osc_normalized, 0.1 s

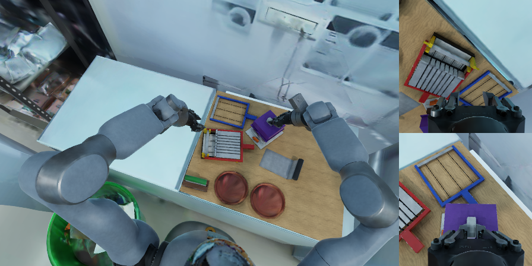R 672 -105 142, 27 38 -89, 81 -58 0, 16. L 521 189 211, 42 -32 -85, 69 72 7, 44. Camera 104 57 1068, 39 14 -91, 33 -95 0

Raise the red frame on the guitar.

[0.000, 0.000, 0.000, 0.000, 0.000, 0.000, 1.00, 0.010, -0.082, -0.040, -0.003, 0.020, -0.050, 0.12]
